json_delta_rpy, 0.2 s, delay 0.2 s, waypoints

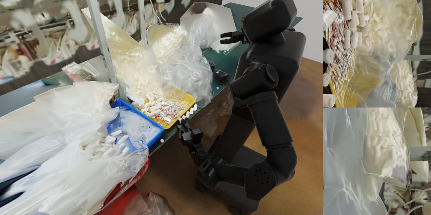R 370 -449 219, 90 34 -27, 35 -94 0, 94. L 254 262 31, 82 -57 0, -57 -82 0, 12. Camera -10 805 765, 41 -56 -72, -81 -59 0

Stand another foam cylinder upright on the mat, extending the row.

{"left": {"position": {"x": 0.2, "y": -0.5, "z": -14.8}, "rotation": {"roll": -0.1, "pitch": 0.0, "yaw": 0.0}, "grip": 0.33}}
